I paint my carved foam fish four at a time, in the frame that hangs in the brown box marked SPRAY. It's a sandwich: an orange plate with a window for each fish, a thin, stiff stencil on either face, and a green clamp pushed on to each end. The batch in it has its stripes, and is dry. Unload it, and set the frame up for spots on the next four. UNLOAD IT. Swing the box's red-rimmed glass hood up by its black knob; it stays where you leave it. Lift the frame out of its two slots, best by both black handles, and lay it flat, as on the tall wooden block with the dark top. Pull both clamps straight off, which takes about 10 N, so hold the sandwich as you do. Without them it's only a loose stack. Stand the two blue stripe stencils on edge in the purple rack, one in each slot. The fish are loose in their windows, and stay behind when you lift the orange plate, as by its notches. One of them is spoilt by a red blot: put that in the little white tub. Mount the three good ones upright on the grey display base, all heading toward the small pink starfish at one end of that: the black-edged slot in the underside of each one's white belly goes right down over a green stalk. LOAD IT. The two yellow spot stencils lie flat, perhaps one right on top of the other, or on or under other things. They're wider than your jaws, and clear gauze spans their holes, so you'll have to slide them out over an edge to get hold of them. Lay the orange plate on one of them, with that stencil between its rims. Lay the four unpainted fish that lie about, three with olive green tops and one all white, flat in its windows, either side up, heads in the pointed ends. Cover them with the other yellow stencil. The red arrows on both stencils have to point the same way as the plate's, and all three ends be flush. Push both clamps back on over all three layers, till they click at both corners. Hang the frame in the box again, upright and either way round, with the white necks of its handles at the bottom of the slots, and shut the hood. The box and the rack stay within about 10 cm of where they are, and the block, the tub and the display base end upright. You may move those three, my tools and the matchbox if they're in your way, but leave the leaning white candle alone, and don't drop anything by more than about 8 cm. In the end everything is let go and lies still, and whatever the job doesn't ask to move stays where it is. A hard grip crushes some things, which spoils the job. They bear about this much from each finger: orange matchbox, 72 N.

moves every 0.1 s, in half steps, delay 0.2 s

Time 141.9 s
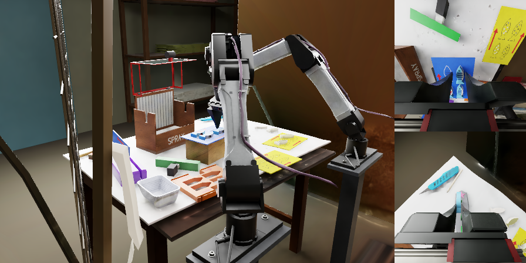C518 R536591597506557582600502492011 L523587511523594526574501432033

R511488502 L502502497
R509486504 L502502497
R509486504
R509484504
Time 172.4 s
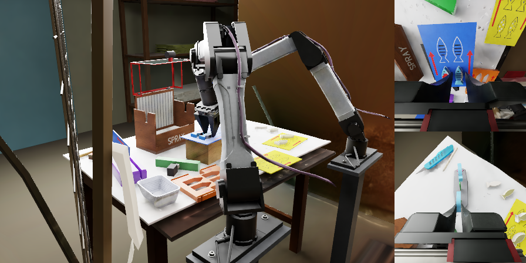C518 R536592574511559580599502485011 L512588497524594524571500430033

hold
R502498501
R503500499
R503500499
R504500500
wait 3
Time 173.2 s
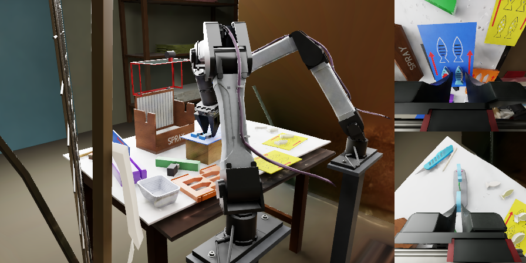C518 R536592574511559580599503485011 L512588497524594524571500430033

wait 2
R500504500
R500508500499500497490
R501512498
R501516498499500494490
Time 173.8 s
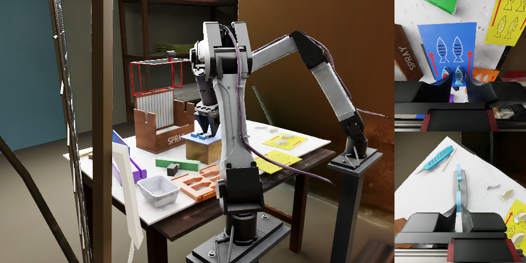C518 R536592574510559580599503485011 L512588497524594524571500430033

R501522498497500493490
R503528499497500493490
R503532499497500491490
R504538498497500491490
R504542498495500490490
R504548498496500488490
R504550498496500488490
R504552498494500487490
R504546498496500488490
R504542498497500491490
R504538498497500491490
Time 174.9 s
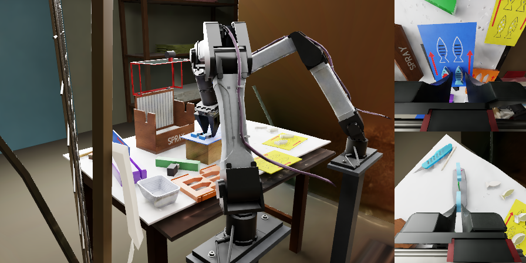C518 R536594574511559580599501485011 L512588497524594524571500430033

R504538498497500491490
R504538498497500491490
R504538498497500491490
R504532498497500491490
R501518498
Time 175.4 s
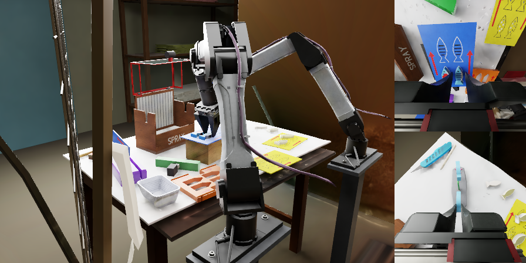C518 R537596574512559580599500485011 L512588497524594524571500430033

R500500500500500500490
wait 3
R500500500500500500518
R500500500500500500518
R500502500500500500514
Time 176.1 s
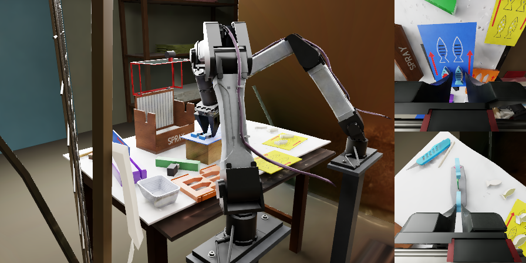C518 R537598574513559579599498485013 L512588497524594524571500430033

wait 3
R500496500
R500490500501500503500
R499478502501500506500
R497466501503500507500
R497454501505500510500
R494440501506500513500
R494436501507500514500
R493434503506500516500
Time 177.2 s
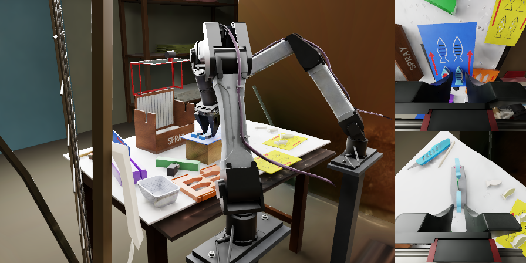C518 R537597574513559579599498485028 L512588497524594524571500430033

R496442502506500513500
R496452502505500510500
R497458501503500509500
R497460501503500509500
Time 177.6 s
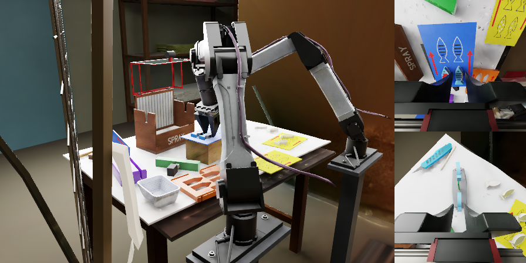C518 R537594574512559580599501485028 L512588497524594524571500430033

R497458501503500509500
R497458501503500509500
R497464501505500508500
R497478501
R500492500
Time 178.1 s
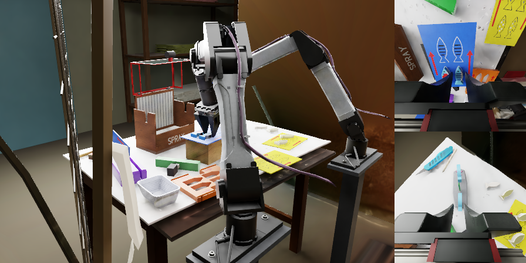C518 R536590574509558581599504485028 L512588497524594524571500430033

hold
hold
L500500500500500500479
L500500500500500500479
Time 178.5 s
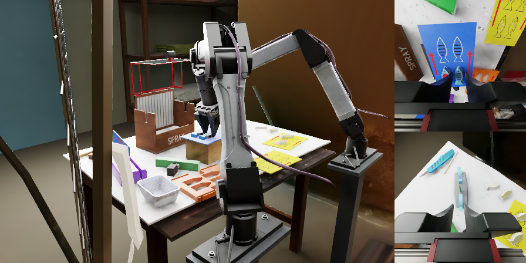C518 R536589574509558581599505485028 L512588497524594524571500430033

L500500500500500500488
L500500500500500500491
L500500500500500500492
L500500500500500500492
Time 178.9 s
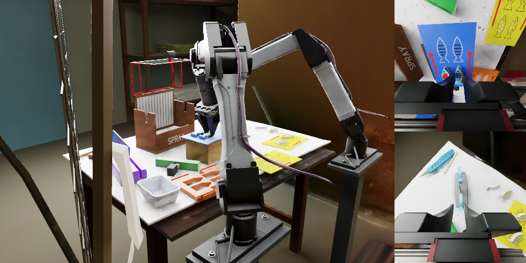C518 R536589574509558581599505485028 L512588497524594524571500430021

L500492500503500499490
L500484500504500500490
L502472501509500501490
L502458501512500500490
L499458494507486497490
L497464486500472493490
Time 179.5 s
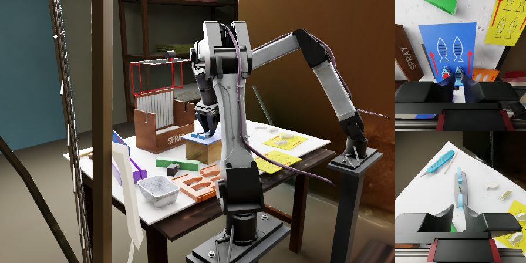C518 R536589574509557581599505485028 L512586497524594525571501430021

L499468476490450486490
L500462471486432481490
R493492486499494497500 L498454470485418479490
R483484470500486496500 L498448470486408477490
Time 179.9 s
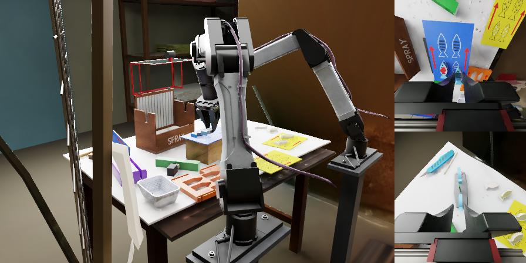C518 R536589574509557581599505485028 L513582493524594525582494443021

R471462445504474491500 L500450474484404473490
R459442419506462487500 L502454475482402472490
R457424389507450481500 L502464482479404470490
R460416374509442475500 L503470485479404470490
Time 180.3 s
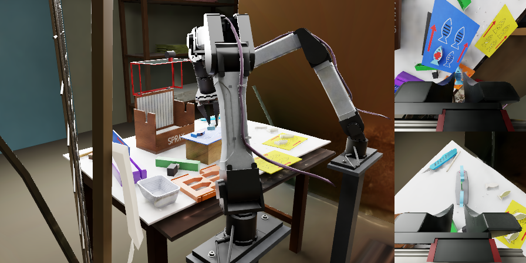C518 R532584567502556583600502496028 L513576488523594527597480485021

R469414363512436470500 L502476494478404467490
R477416362516434465500 L501480498476406463490
R490428365521432456500 L500486504474406462490
R495438368525428450500 L497490512476408460490
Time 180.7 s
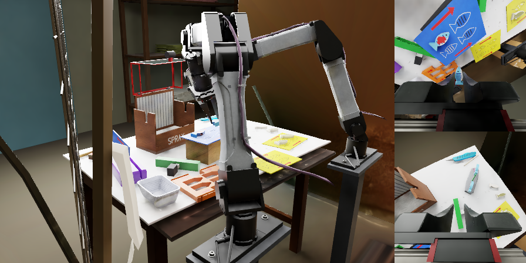C518 R525569545480552583595490529028 L513573485523594525589469533021

R501456381532430442500 L494500517472410458490
R506468392536430437500 L490510520469412456490
R508484410542434432500 L484520525465412454490
R509494420544436428500 L483526527461414453490
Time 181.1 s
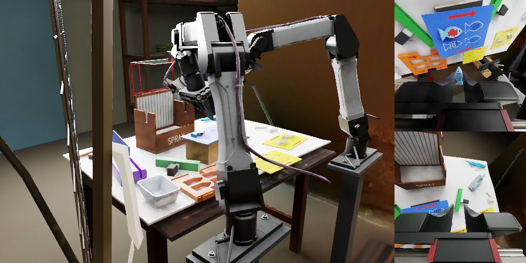C518 R524560525463549579576468556028 L512571486527592527563462568021

R506502428547440428500 L481526526464422456490
R503508433549440427500 L481522526468428461490
R498516437552442427500 L486518522475444469490
R494528439556444424500 L488518518479456474490
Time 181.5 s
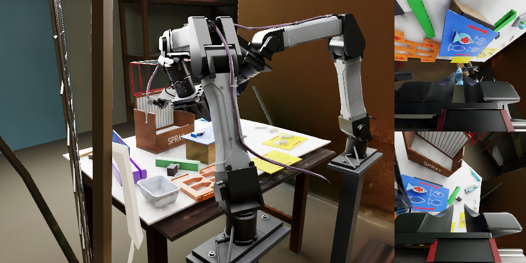C518 R524557510452547574539435566028 L509573489535591524522467592021

R489538440559446424500 L493516515484472480490
R487546439560446422500 L493516510490484486490
R485546438562446423500 L496516507494490491490
R483542434562446426500 L497516505494494494490
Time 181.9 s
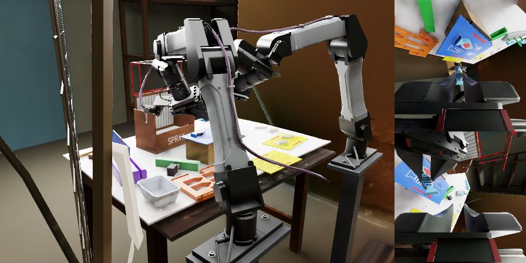C518 R524558499445545571489412547028 L508573491538589525500473596021

R483542430564448427500 L496518502493496493490
R485544428566448428500 L496518502494496494490
R481546438561452435500 L495516504496498495490
R479546448555456440500 L497510501
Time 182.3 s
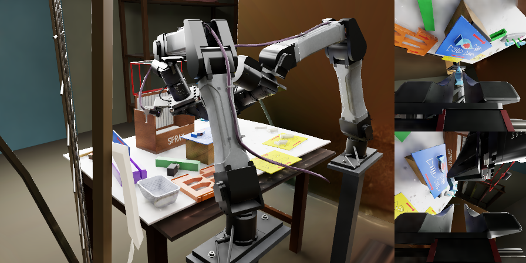C518 R523560489441543568455412517028 L508573492539589525498474597021

R471548482541472455500 L500506500
R466552509528482468500
R475546513519490479500
R487542513513496480500
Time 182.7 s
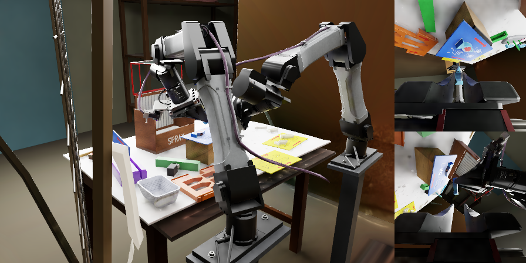C518 R519563482437541566436424486028 L507575492540588524496476597021

R494538506508498484500
R493538503505498489500
R493536503504500491500
R494536501504500491500
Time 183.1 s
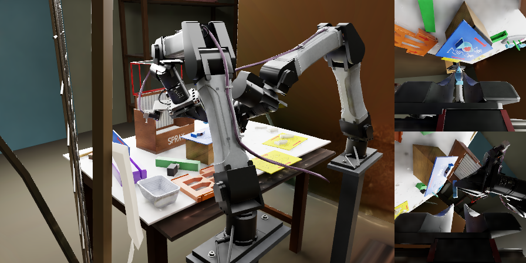C518 R518564484437541566433428481028 L507575492540588524496476597021

R496532502503500492500
R499520502
R499508502
R498504499
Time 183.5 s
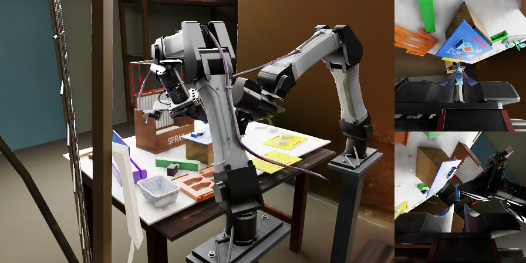C518 R517567484439542567431431480028 L507575492540588524496476597021

R498504499
R498504499
hold
hold
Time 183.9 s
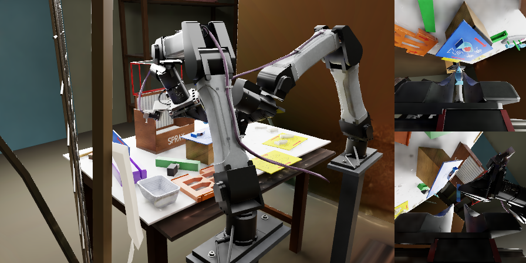C518 R517568484439542567430431480028 L507575492540588524496476597021

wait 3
R498502503
R496504507
R489508514
R485510516499500497500
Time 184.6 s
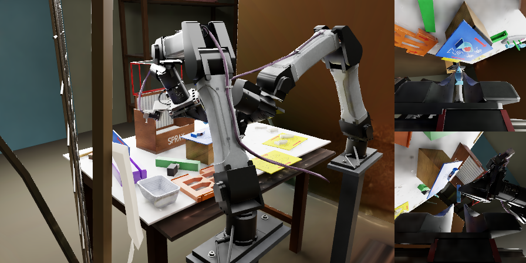C518 R517569484439542567431430480028 L507575492540588524496476597021

R487510516
R490510512
R490508508
R490508508
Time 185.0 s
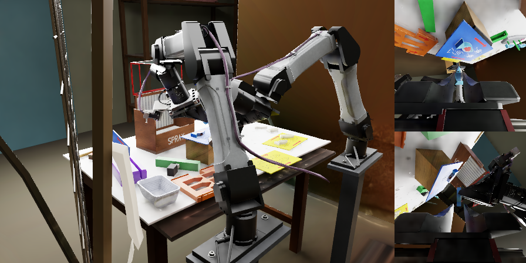C518 R515570487439543567431431481028 L507575492540588524496476597021

R490508508
R492508509
R492508509
R494506506
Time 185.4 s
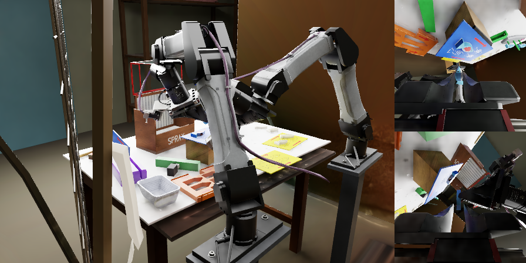C518 R513571489439543567430431481028 L507575492540588524496476597021

R496502502
hold
hold
R498498499498498499479
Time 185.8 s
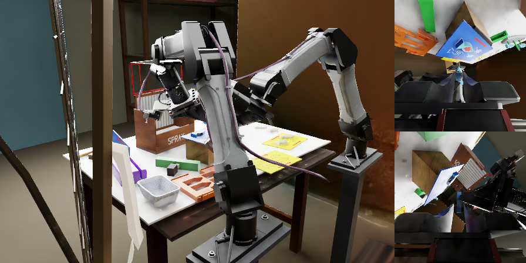C518 R512572490439543567430431481028 L507575492540588524496476597021

R498498499498498499479
R500498500498498499489
hold
hold
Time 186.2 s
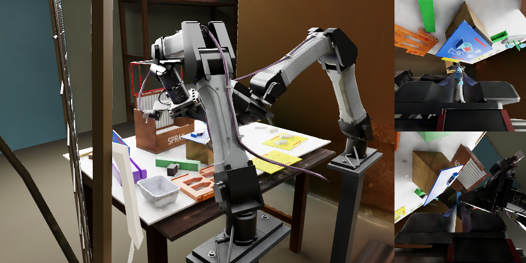C518 R512572490439543566430432481011 L507575492540588524496476597021

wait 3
L500498500500500500517
L500498500500500500517
R501496498 L500498500500500500512
R501488498
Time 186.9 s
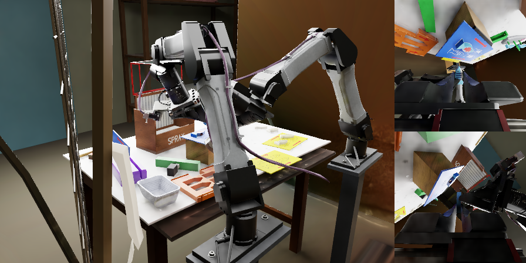C518 R512574490439545566429433480011 L507575492540588524496476597036

R500486500
R500486500
R500486500 L497492498
R500488500 L493486496
R500488500 L489480495
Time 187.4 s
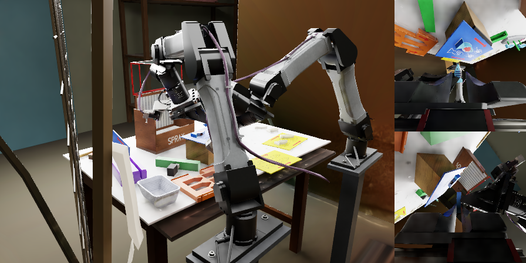C518 R512574490439546565428433480011 L507575492541588523496476597036

R500488500 L489482495
R500490500 L491484496
R499490497 L492488497
R499492497 L492492497
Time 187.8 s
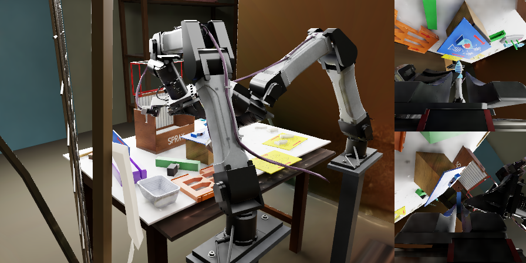C518 R512573490440545566429433480011 L506571491540588524495476597036

R499494497 L492492497
R498496499 L493492496
R498496499 L493494496
L497498498
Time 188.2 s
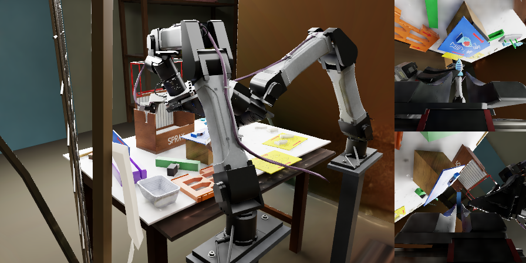C518 R512573490440544566429433480011 L504568490540588524495476597036

hold
hold
L500504500
L500504500
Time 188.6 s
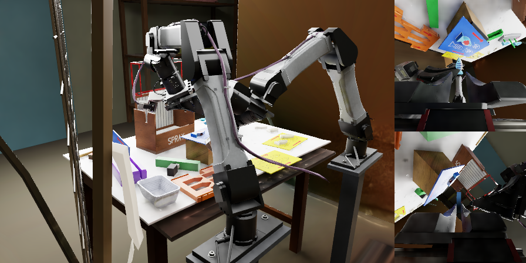C518 R512572490439544566429432481011 L504567490540588524495476597036

hold
hold
hold
hold
R511492486 L502498501503504502500
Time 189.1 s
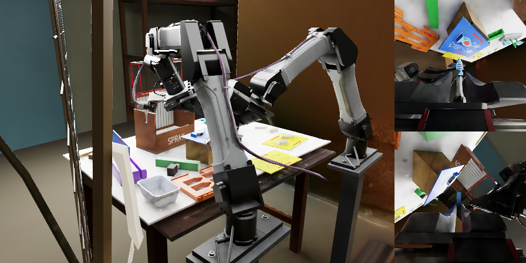C518 R512572490439544566429432481011 L504568490540588524496476597036

R520484473 L503498499505508503500
R545478496493514507490 L504496500506512506500
R564478520489526514490 L506496499507512507500
R578492579480546523490 L504494500511518509500
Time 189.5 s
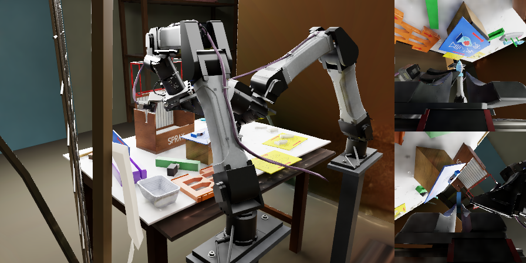C518 R515571489441545567427434481011 L504568490540588524498475597036

R582508620474558529490 L507494497512524510500
R601528646475570531490 L506490499515528514500
R615542653477574528490 L507490500516530515500
R625548635478576531490 L508494498519536519500
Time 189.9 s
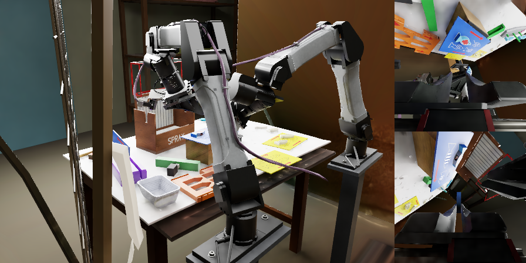C518 R527567501452547574432427502011 L504567490540588525507470595036

R629546624479580536490 L511498498519540519500
R619544608480582546490 L510498499521544523500
R606544594480584554490 L509494501524546525500
R577544580481582562490 L508500503524548525500
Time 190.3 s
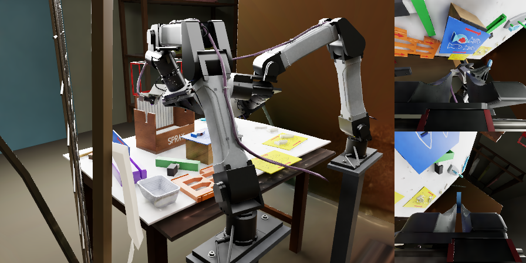C518 R546569524478549584452420535011 L504566489539588526523463590036

R557544570484580566490 L506502506521548526500
R526542562488576571490 L503502507523548527500
R500536559490572574490 L503506507521548526500
R468536560492570578490 L503514507520548525500
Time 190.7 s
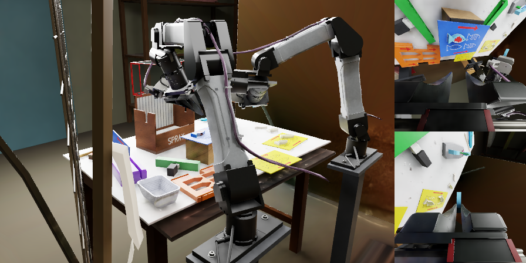C518 R559572541501553585505415553011 L505566490536589527548457576036

R452544564493566577490 L502516508520548525500
R434548569495564578490 L501516510520550525500
R425544575497560579490 L502518508517550525500
R421540585498560580490 L500520512517550525500
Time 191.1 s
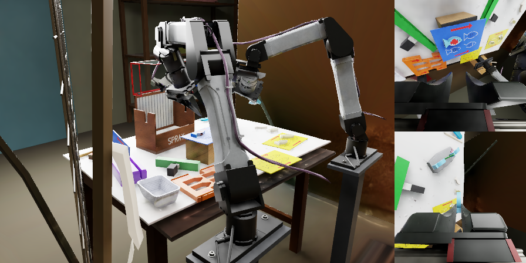C518 R552572553507556583559431542012 L505568490534590528568456559036

R421538592499558578490 L500518514519550526500
R425538601499558578490 L499518516520548525500
R429536606499556578490 L499518513520548525500
R447542601499550571490 L500520512515550524500
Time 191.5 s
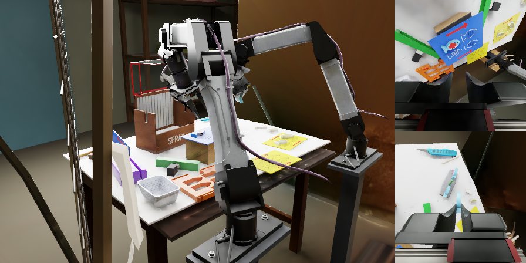C518 R539572569506556582593467516012 L505570491532590528583459537036

R460548591500544562490 L501522510513550525500
R487566553497528538490 L501524513513550525500
R508582522494514517490 L501522517515550524500
R516582498491504499490 L500518519517550525496
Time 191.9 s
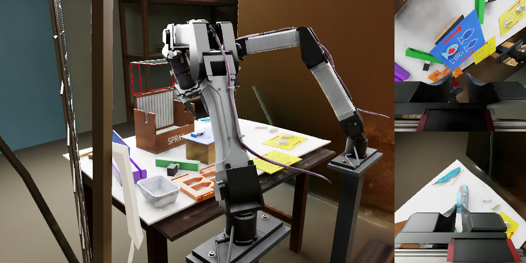C518 R532571583505555584600501493012 L504572493531591528592464517036

R518566490489502491490 L501518517515550524500
R511534498493500496490 L501522517514550523500
R508530498495500497490 L501524517514550523500
R510530499494500494490 L501522520514550523500
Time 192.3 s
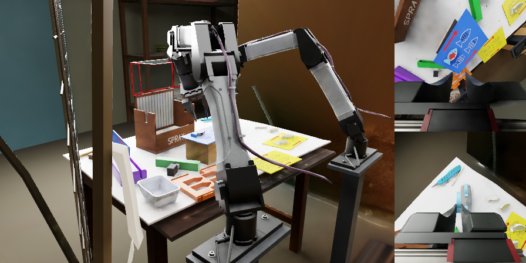C518 R533577585505556583599507489012 L504574495528591529596474488033

R510530499494500494490 L504522519513550525500
R510526499496500495490 L504524519511550524500
R507524500 L504524519511548524500
R503516499 L505524518510544521500
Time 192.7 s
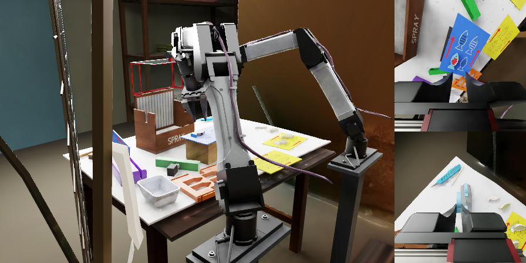C518 R534579585506557582599506489012 L504576499526592529592485464033

R500506500 L506522516509542520500
R500506500 L507524512507538519500
R500506500 L507526512505538518500
L507528507503530514500
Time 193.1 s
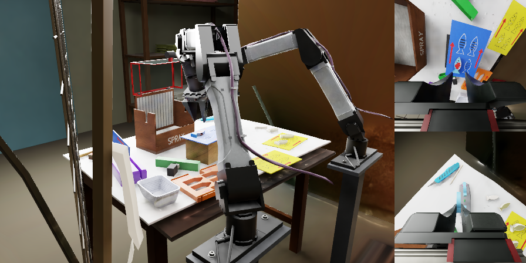C518 R534581584506557582599505489012 L503577502524592531584496446033

L508530505502522511500
L509532504501516510500
L510532499499514509500
L510522499498510506500
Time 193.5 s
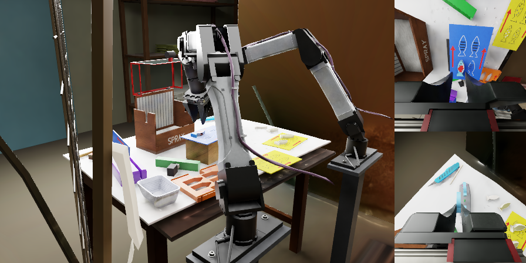C518 R534581584506557582599505489012 L503580503524592531577502436033

L509516497497506505500
L509512497498504503500
L509512497
L511512498
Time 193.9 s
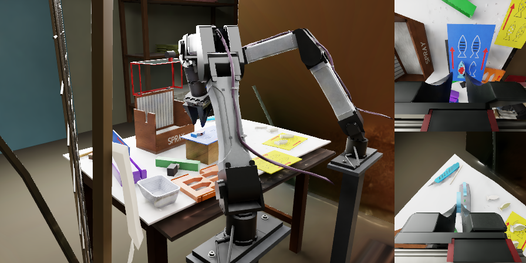C518 R534581584506557582599505489012 L503581504523592530575503434033

L511512498
L509508497
L504506498
hold
